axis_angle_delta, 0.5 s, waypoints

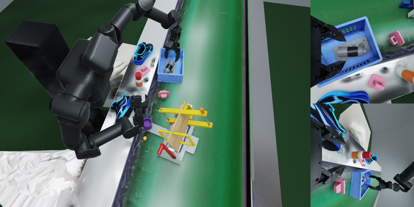R 161 166 101, -29 89 -36, 95 30 -1, 80. L 304 570 80, -5 -20 -98, -96 27 -1, 76. Camera 441 -513 1197, -13 50 -86, 97 24 -1

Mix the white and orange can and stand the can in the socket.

right position: -2.8 7.9 -0.6; rotation: 0.30 -0.13 0.95 2.8
left position: 0.0 0.0 0.0; rotation: 0.70 0.33 0.63 0.1; gripper: 7.7
